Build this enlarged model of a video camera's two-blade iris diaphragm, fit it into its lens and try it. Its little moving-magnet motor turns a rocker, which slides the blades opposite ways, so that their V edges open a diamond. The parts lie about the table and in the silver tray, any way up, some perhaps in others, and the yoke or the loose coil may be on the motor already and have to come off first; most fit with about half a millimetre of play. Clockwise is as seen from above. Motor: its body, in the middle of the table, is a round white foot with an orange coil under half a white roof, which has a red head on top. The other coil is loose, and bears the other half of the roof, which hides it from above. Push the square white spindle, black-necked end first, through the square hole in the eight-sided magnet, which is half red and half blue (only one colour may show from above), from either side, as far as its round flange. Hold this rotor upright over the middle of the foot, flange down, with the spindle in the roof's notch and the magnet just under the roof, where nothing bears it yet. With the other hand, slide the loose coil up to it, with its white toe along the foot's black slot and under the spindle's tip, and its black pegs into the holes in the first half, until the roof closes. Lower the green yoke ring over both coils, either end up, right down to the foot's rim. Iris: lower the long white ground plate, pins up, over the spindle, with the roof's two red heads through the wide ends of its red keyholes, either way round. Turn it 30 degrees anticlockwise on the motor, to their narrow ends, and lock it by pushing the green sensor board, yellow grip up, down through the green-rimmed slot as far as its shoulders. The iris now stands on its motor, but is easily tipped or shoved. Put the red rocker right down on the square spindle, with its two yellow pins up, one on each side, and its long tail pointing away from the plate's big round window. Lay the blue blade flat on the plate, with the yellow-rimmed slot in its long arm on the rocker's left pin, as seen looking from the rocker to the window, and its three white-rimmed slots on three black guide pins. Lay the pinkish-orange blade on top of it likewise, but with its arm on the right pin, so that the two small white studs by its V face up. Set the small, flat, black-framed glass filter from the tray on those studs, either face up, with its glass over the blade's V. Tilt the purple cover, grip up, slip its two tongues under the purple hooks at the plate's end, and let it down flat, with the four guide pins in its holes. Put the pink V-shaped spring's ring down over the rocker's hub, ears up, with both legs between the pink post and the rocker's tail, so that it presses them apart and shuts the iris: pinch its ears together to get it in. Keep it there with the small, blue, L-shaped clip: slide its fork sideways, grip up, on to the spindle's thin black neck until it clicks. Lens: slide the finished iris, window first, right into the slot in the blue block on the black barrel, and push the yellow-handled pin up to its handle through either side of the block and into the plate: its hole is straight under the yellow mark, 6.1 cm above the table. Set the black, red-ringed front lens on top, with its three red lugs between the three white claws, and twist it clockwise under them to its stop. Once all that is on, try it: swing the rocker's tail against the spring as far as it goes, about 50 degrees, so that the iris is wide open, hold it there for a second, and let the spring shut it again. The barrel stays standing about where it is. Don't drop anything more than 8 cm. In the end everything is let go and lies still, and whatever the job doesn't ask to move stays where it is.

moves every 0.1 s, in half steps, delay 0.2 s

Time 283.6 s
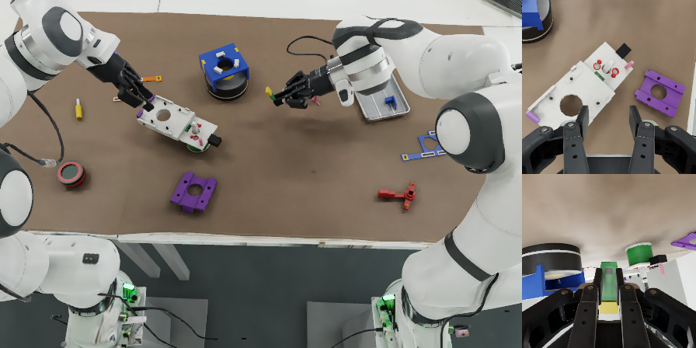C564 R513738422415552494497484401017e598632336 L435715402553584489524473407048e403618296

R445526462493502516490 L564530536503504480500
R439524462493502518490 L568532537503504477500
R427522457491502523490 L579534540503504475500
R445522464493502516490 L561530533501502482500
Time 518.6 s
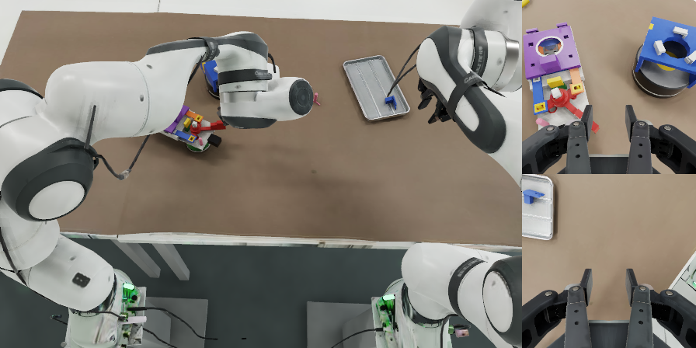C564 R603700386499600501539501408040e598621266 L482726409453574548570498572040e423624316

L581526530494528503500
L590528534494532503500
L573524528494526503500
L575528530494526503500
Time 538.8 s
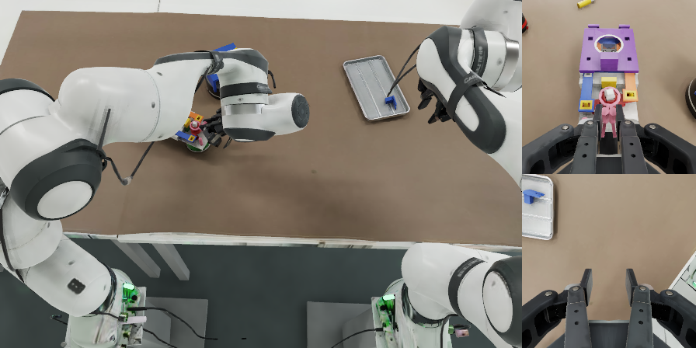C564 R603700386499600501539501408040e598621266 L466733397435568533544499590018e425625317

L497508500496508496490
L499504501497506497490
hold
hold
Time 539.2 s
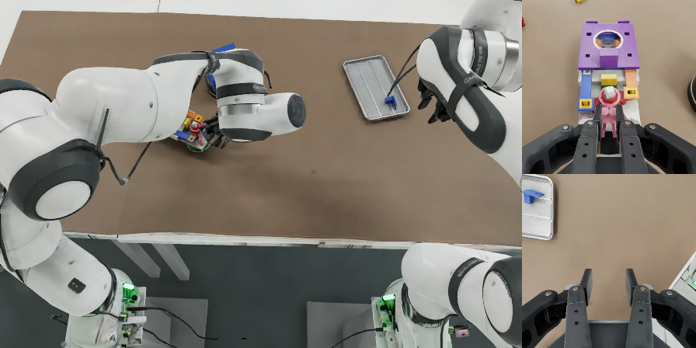C564 R603700386499600501539501408040e598621266 L465734397436570533546500589018e425624316

hold
hold
hold
hold
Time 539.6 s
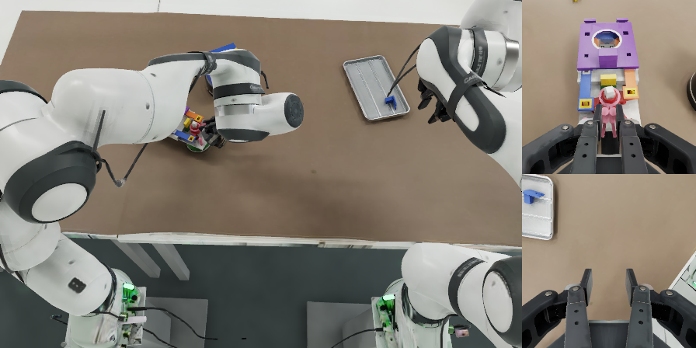C564 R603700386499600501539501408040e598621266 L465734397438571533547500588018e424624315

L500502500500500500540
L500502500500500500540
L500502500500500500540
L499500499500498500540
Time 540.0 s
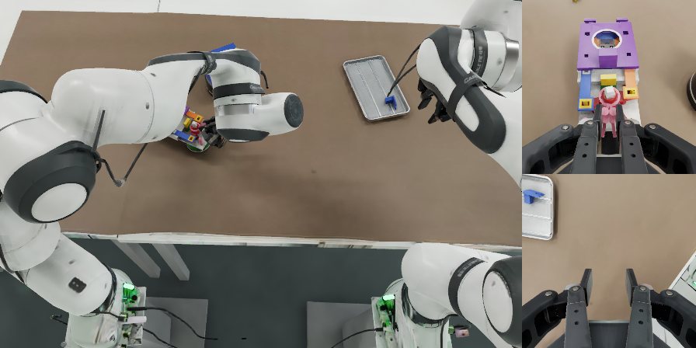C564 R603700386499600501539501408040e598621266 L465734397438571533547500588022e424624315

L500496500500498503531
L500496500501498501519
L500496500501498501508
L500496500
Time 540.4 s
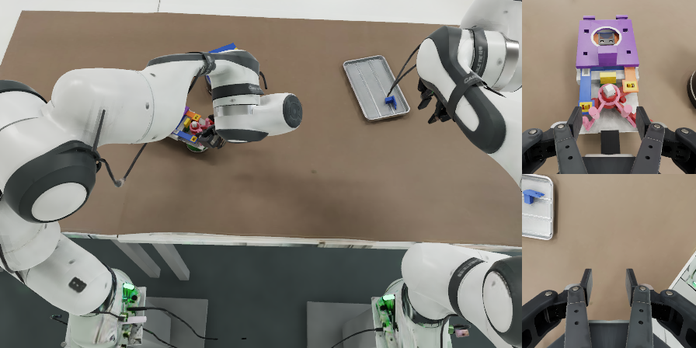C564 R603700386499600501539501408040e598621266 L465735397439571533547500588066e424624315

L500496500
L500496500
L500496500
L501496501
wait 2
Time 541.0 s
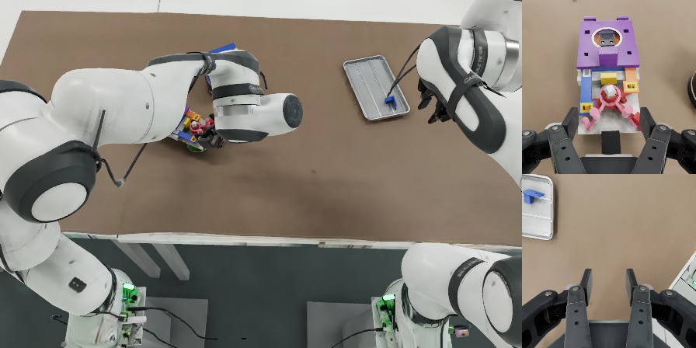C564 R603700386499600501539501408040e598621266 L465735397438571533547500588070e424624315

hold
hold
hold
hold
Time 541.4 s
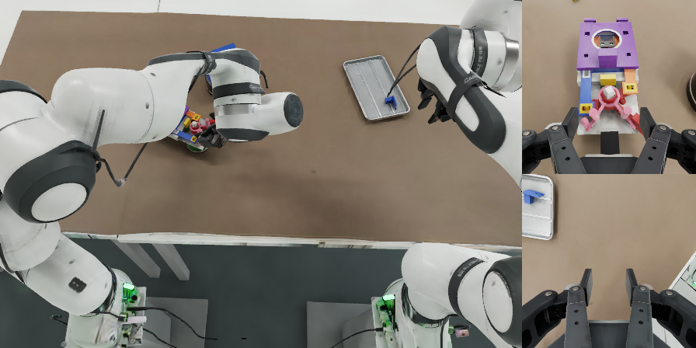C564 R603700386499600501539501408040e598621266 L465734397438571533547499588070e424624315

hold
hold
hold
hold
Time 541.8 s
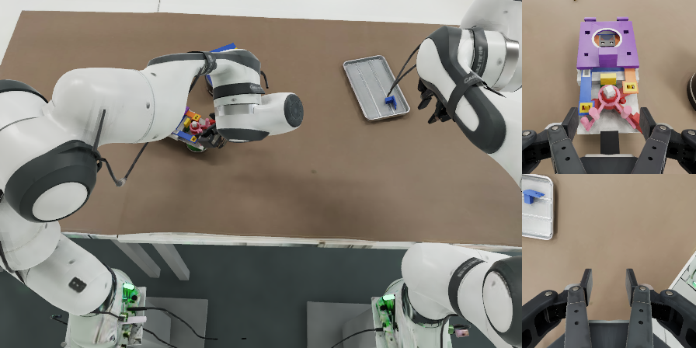C564 R603700386499600501539501408040e598621266 L465735397438571533546499589070e424624316

hold
R501518518504486496487 L504494496
R503536537507470493487 L509488494
R501552552509458489488 L521474487
R501562561509452486500 L531462483
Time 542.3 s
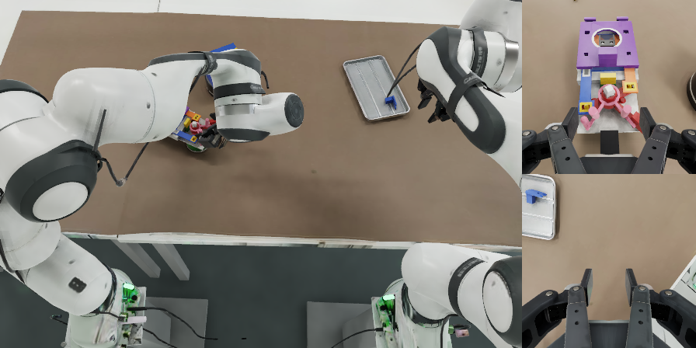C564 R603701387500600502542502409033e598621266 L466734397438571533546499589070e424624316

R500568568506448483500 L533452476497500497500
R498570572504446482500 L527444473496498493500
R498566572503450480500 L489444475494498486500
R497562571501452482500 L449442480493498482500
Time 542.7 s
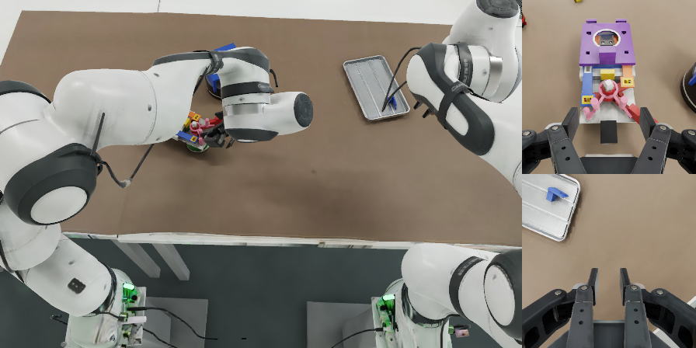C564 R603708395503599511562506422027e598620270 L470730395438571533546499589070e424624314

R496552558500460483500 L428446484493500482500
R494548554500464486500 L407454488494500477500
R496546552501466484500 L395462488494500475500
R496548552501464484500 L388468487493500473500
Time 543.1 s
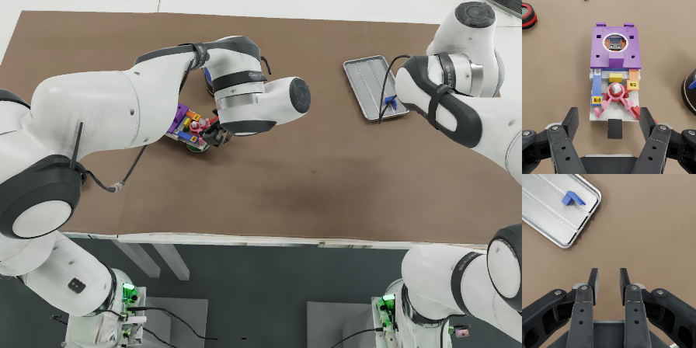C564 R604716403508599515579503438027e600619277 L468723392441576529542498591070e420621308

R496540541499474487500 L411478487494502477500
R493542541499474487500 L412480486494502477500
R494542545499470484500 L412482486496502476500
R494546551500466483500 L402480487494500475500
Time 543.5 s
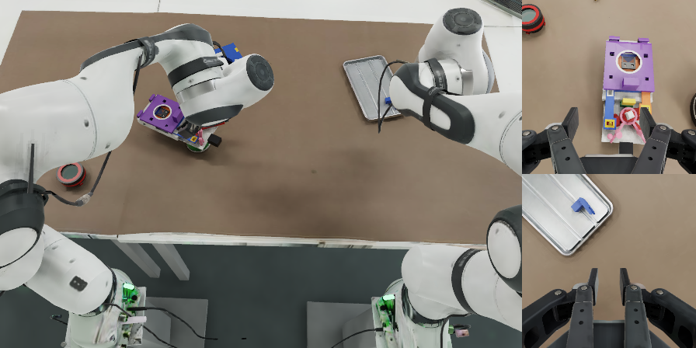C564 R604721408511598519587500451027e601618283 L455718392448582524539497592070e410619297

R491540542499474487500 L421484488496502479500
R491544542497474489500 L418482488497502477500
R493546547497472486500 L417482487497502475500
R494550554499468484500 L407482486496500473500
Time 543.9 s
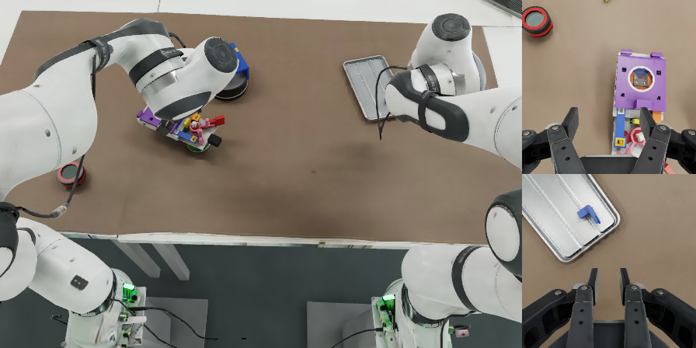C564 R604725413514596522593495463027e601617288 L444715391455587520535497593070e403619288

R493542547499474487500 L424486488497502477500
R493546547499474487500 L421486488499500476500
R496546549499472484500 L421486486499500476500
R498548555497468483500 L411484487496500473500
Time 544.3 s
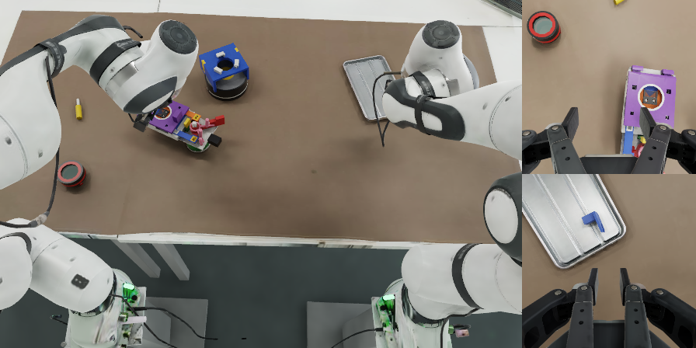C564 R604730417517595525596490475027e602617294 L432712390463592515532497595070e397620281

R497542548497476486500 L429488488497502477500
R500546551497476486500 L426486488499502476500
R503548554499472484500 L424484486499500476500
R503554557497468483500 L414482484497500475500
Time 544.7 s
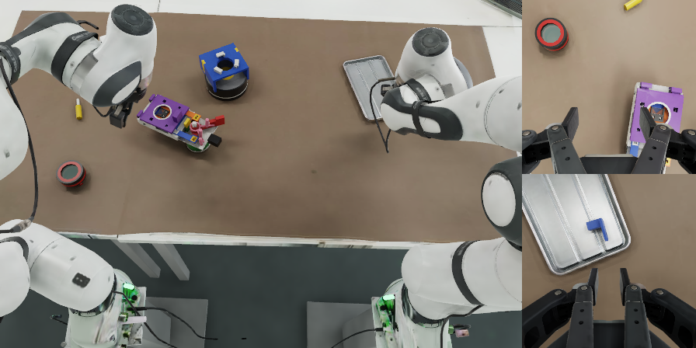C564 R604734420519594528598483488027e603618299 L421710390471595511529498596070e392621275

R503546548496476487500 L432486483499500479500
R503548545496478487500 L429486480497500477500
R506548545497478486500 L428484479496500476500
R506548545499476484500 L421482480493498476500e492516460
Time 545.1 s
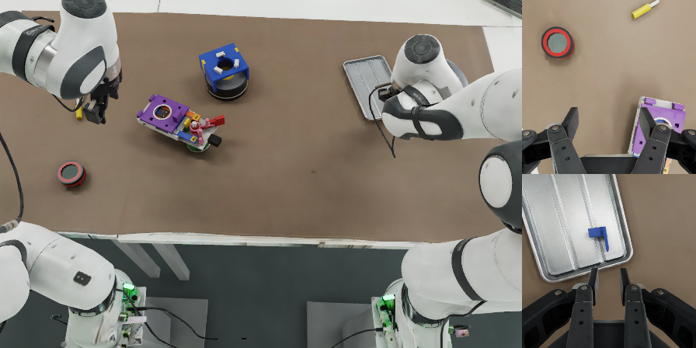C564 R605739424522592531597477500027e604619305 L410707390480598507525498597070e389623271

R504542538499484490500 L438484486497500480500e497512466
R501532533499492496500 L443480489499500482500
R501524530 L453482490499502484500
R501516527 L456482490499502484500
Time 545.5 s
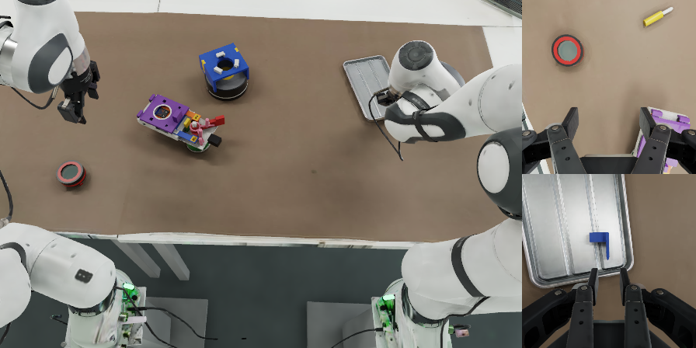C564 R605743426524591533595471511027e605620310 L399705388488599503522500598070e388624269

R501514527 L459484490500502486500
R503516525 L469486491500502489500
R501516521 L475488491500502489500
R501516516 L479490493501504490500
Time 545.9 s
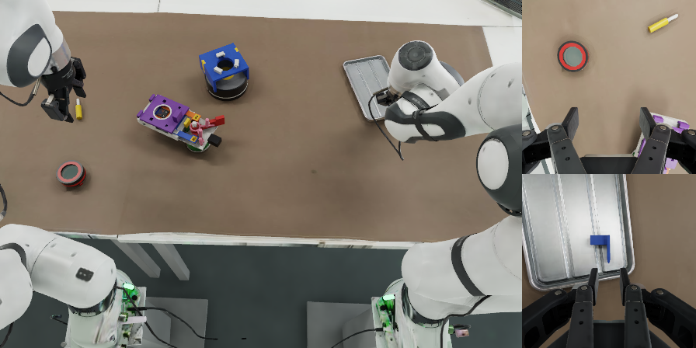C564 R605744428524591534595471512027e605620312 L393704388493600501520501598070e387624268

R500510508 L479490493501504490500
R499504504 L477490494501504490500
L476490493501502490500
R499494496 L476490493501502490500
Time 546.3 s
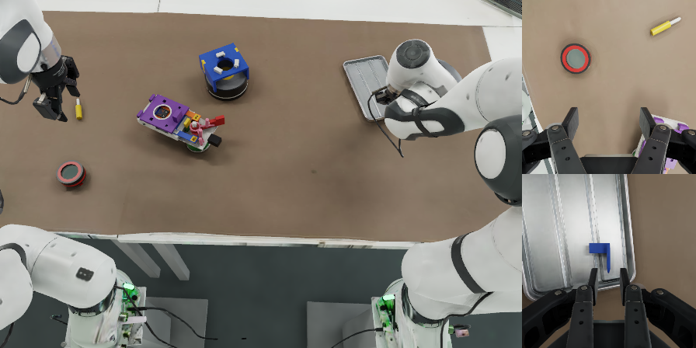C564 R606747430524591533595471512027e606621315 L390703387496600500519501598070e387624268

R499492493 L480492494500502492500
R499494493 L487494496501504493500
R499494493 L492496497501504493500
R500494494 L494498497503506494500
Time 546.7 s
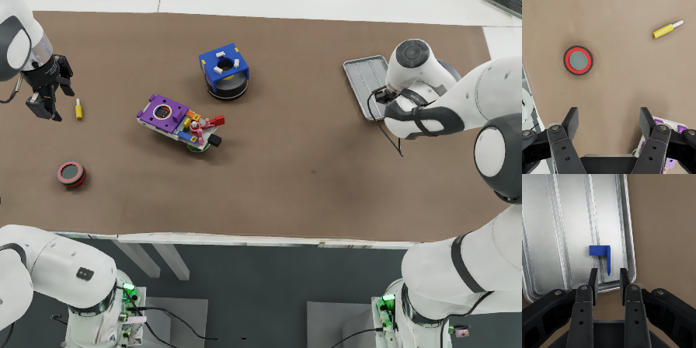C564 R606747431524591533595471512027e606622316 L388702387498600499518502598070e386624268

R501494493 L494500497503506494500
R504494493 L494500497503504494500
R504494493 L494500497503504494500
R501494493 L496498499
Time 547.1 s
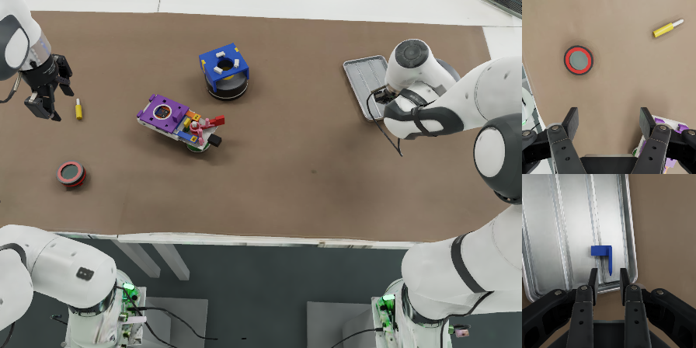C564 R605747431524591533595471512027e606621316 L388702387499600499519502598070e386624268

R501498493
R499500493
R499502493
R500502494
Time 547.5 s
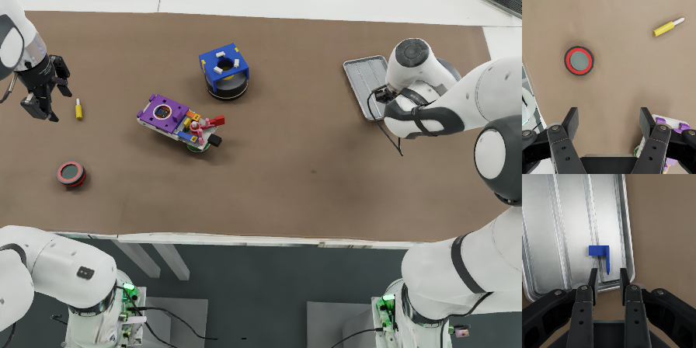C564 R606746431524591533595470511027e606621315 L387702386501600498521501598070e387624267

hold
hold
L501504499
L501506499
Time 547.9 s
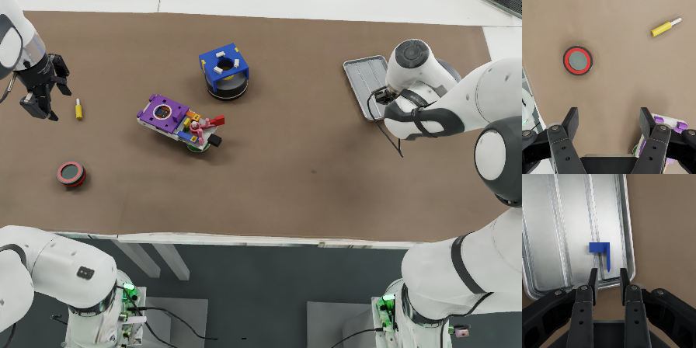C564 R606746430524591533595470512027e606621315 L387701387501600500521500598070e387625267

L501506499
L501504499
hold
hold
hold
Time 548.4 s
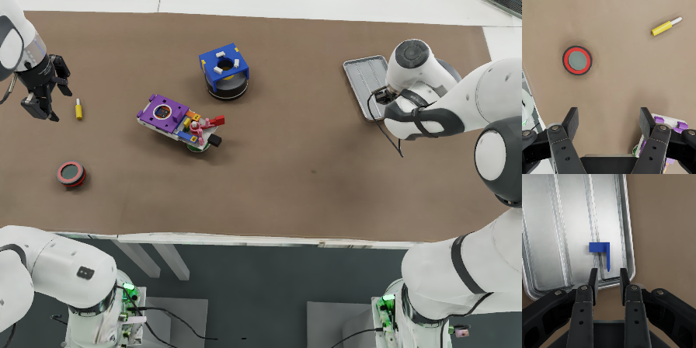C564 R606746430525591533595470512027e606621315 L387701387501600500521500598070e387625267

hold
R501510504
R504518507
R504526510
R506532514500500503500
R503536517
R503540520
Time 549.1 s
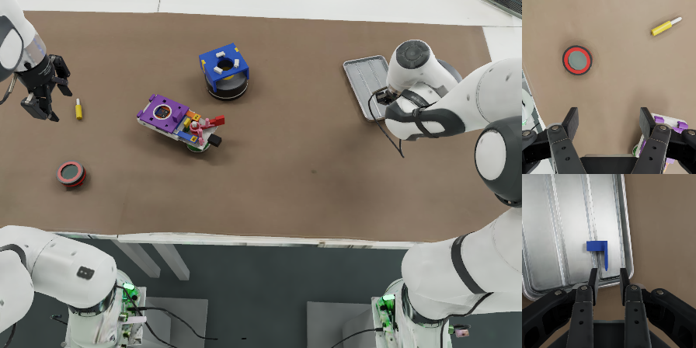C564 R607746430525591533595470511027e606621315 L387701387501600500521500598070e386625267

R500536520
R499534521
R499532524
R501532527
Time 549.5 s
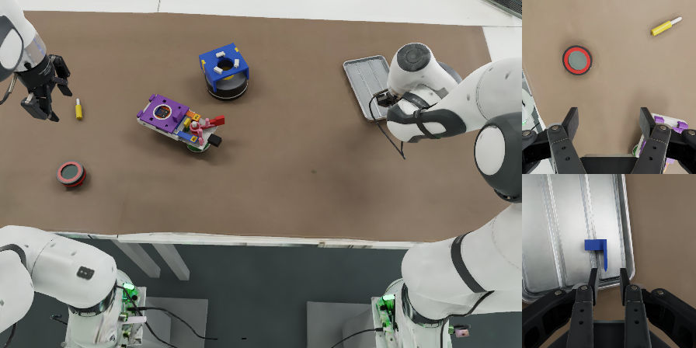C564 R607749429524591532595471511027e606622317 L387701386501600500521500598070e386625267

R501534530
R500530528
R499524530
R497520528
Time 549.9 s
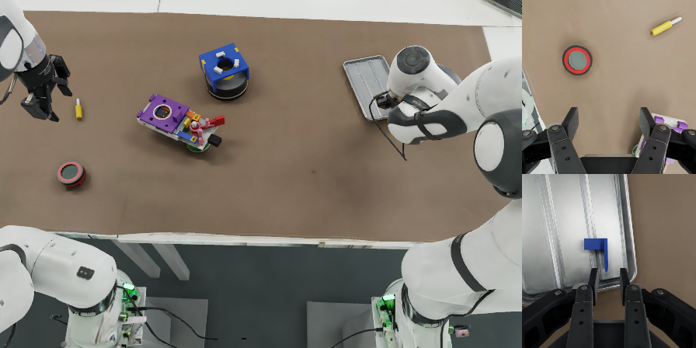C564 R608751429524591532595471511027e607622318 L387701386501600500521500598070e386625267

R497516528
R496516527
R497516525
R497516523
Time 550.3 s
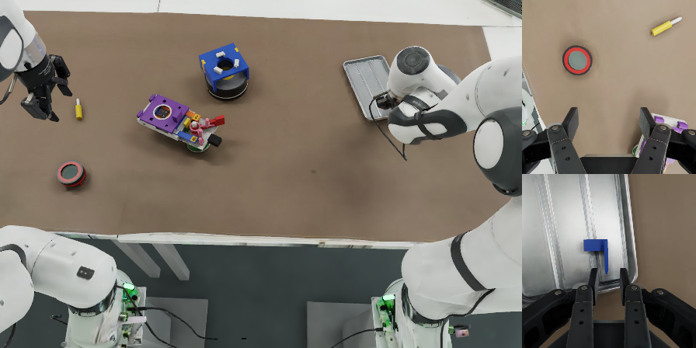C564 R608752430524592532595471511027e607623319 L387701386501600500521500598070e386625267

R499514518
R500508511
R501502504
R501496499
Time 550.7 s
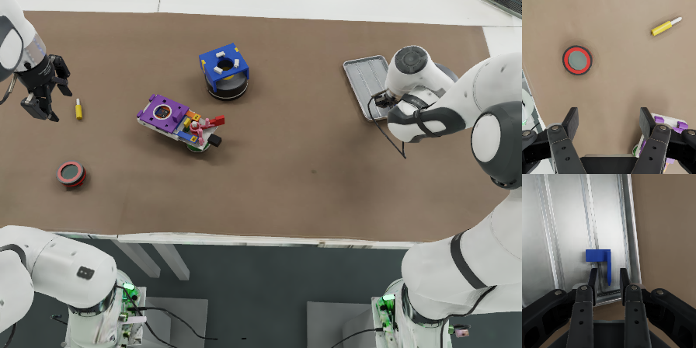C564 R607754433523592533595472511027e607624322 L387701386501600500521500598070e386625267

R501494496
R503494494
R503494494
R501494493
R500494494
R500494494
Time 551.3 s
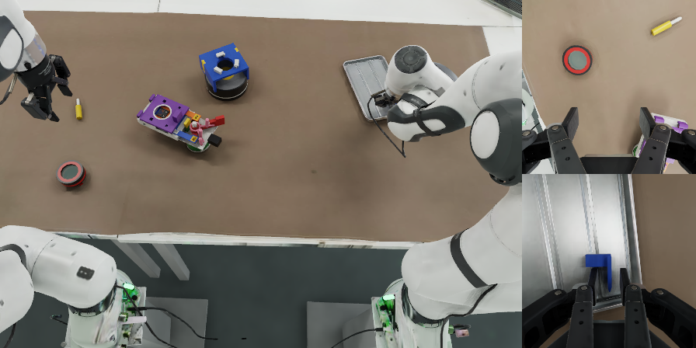C564 R608755434523592533595472511027e608625324 L387701387501600500521500598070e386625267

R500494494
R500494494
R499496493500500500472
R500498492499500499472
R500500492497500500474
R499500493497500500490
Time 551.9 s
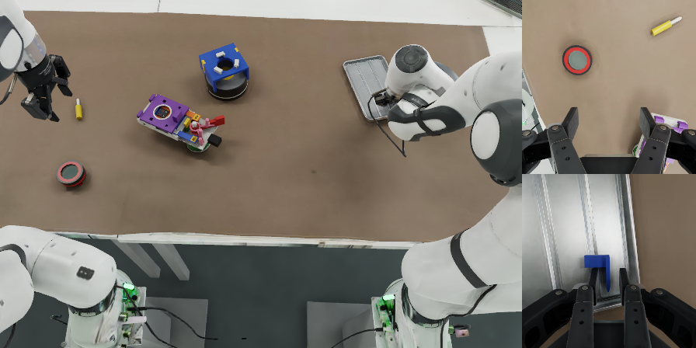C564 R608754434523591533595472511018e608624323 L387701387501600500521500598070e386625267

R500500494
R499500496
hold
hold
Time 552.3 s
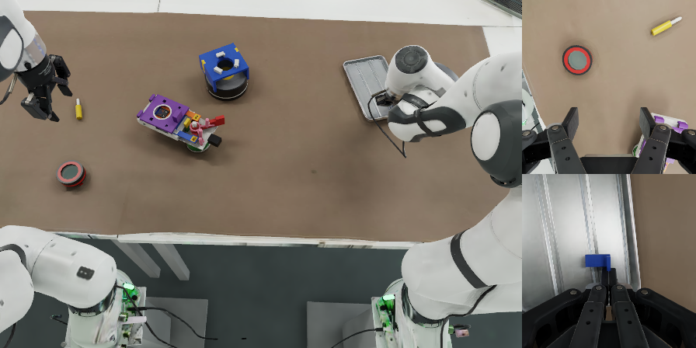C564 R608754433523591533595472511004e608624323 L387701387501600500521500598070e386625267

hold
hold
hold
hold
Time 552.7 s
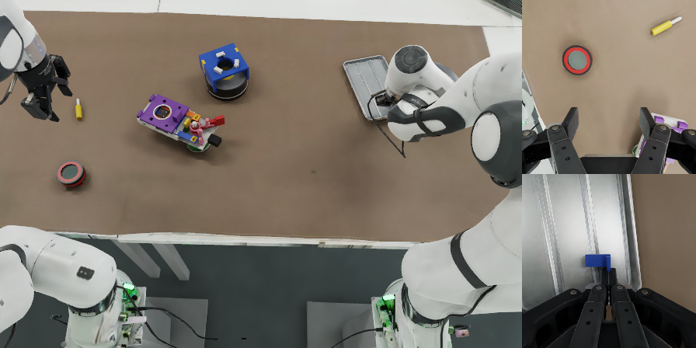C564 R607754433523592532595472511004e608624323 L387701387501600500521500598070e386625267

hold
hold
hold
R501482501 L500500500500498503472
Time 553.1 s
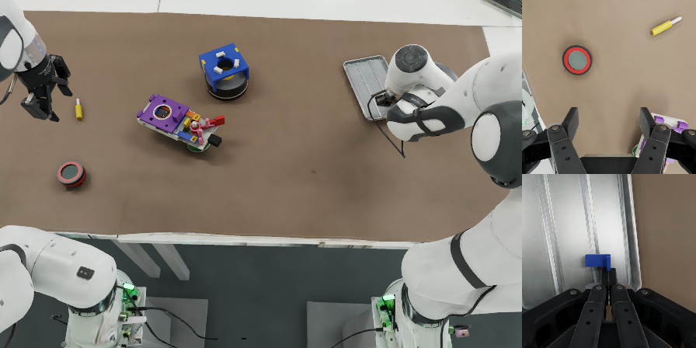C564 R607754433523592532595472511004e608624323 L387701387501600500521500598070e386625267

R500464500501500501496 L500500500500498503472
R473450499500498511496 L500500500500500503473
R446442494499498521496 L500500500500500503487
R452456491500498517496
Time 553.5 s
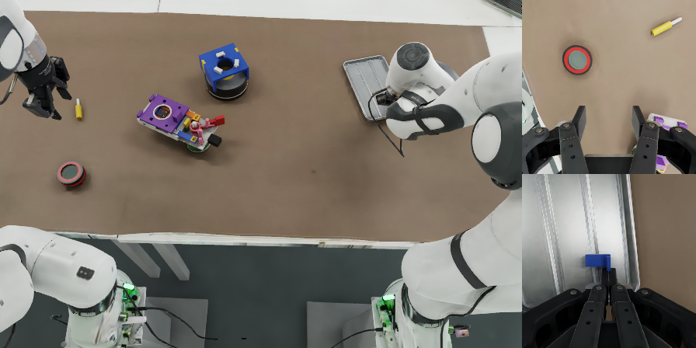C564 R607752433522592532596473512004e607623321 L387701387501600500520500598048e386625267

R441468489500498520496 L516504507496506499500
R431480487500498523496 L530508516493512496500
R417484487497496528496 L544512524489518491500
R435488491499498521496 L538512524489516491500
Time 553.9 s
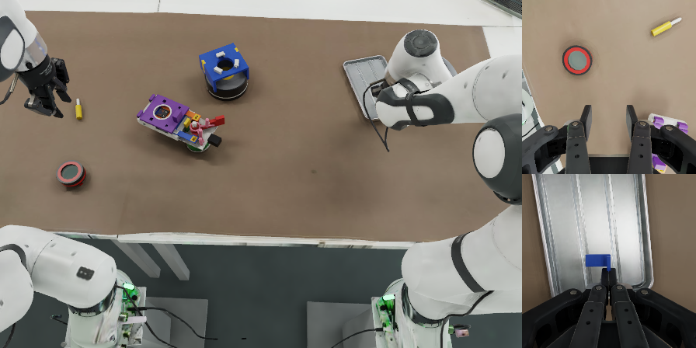C564 R598745432511595531598484513004e605621316 L388701387500600500521500598042e386625267

R432488494500498520496 L544514533486520486500
R428490493500498523496 L552514538484524482500
R414488493499498527496 L561514544482528479500
R431490496499498521496 L551510540483524483500
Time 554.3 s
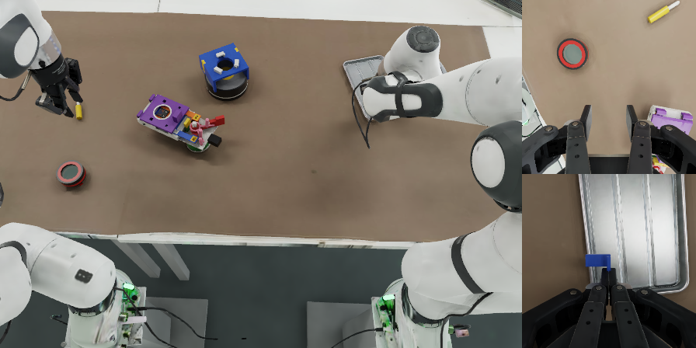C564 R587743431498596529599498515004e604621314 L393704389501600497528503596042e386623272

R428488496499498521496 L551510543483524483500
R422488496497500523496 L555510544483524480500
R409486497496498527496 L562510545483528477500
R426486500497498523496 L548508540484522482500
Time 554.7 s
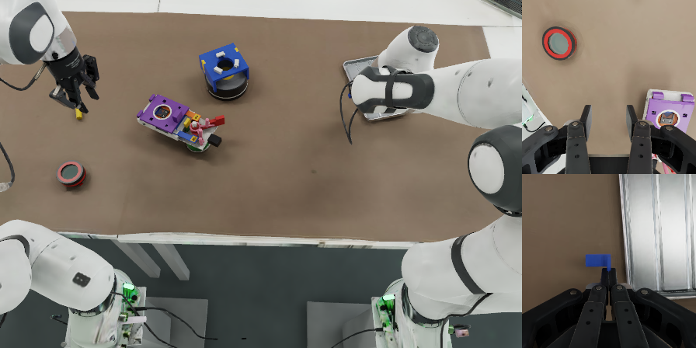C564 R575743429485595527598511516004e602621314 L401706393506599490539506592042e387621281

R422486504497498523496 L551508543484522482500
R418486505496498524496 L555510544485524479500
R407488505494498528496 L562510548485526476500
R422490510496498524496 L549508541489522480500
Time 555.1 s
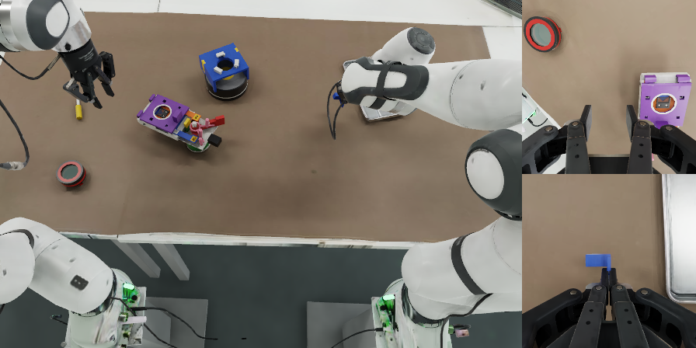C564 R563741426473593525596524517004e601621313 L409708398511598484550509586042e390619291

R421494511496498524496 L551510545489522480500
R415498514494500525496 L556510545487524479500
R404500514493498530496 L562512548486526475500
R419504518493498524496 L549510544487522479500
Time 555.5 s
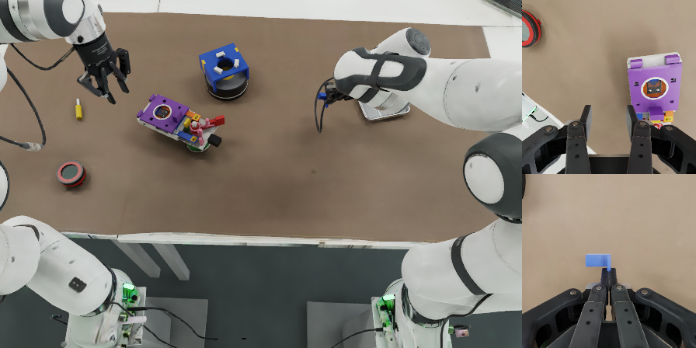C564 R552739424461589522592536517004e599621313 L416710402516596477559509580042e395619301

R418506520493498524496 L549514550489522477500
R412506520491500528496 L554514551490522476500
R401506520491498531496 L562514554490524473500
R419508521493498524496 L549512547492520477500
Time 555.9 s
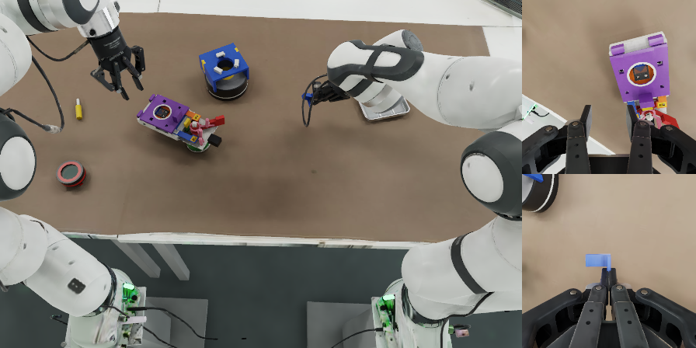C564 R540738422450584519586548517004e599621315 L424712406521593471568507573042e401620310

R418508522491498525496 L552514550492522477500
R412508520490498527496 L556514551492522475500
R402506518490498530496 L565514554492524472500
R419508521491500523496 L551514548493520476500
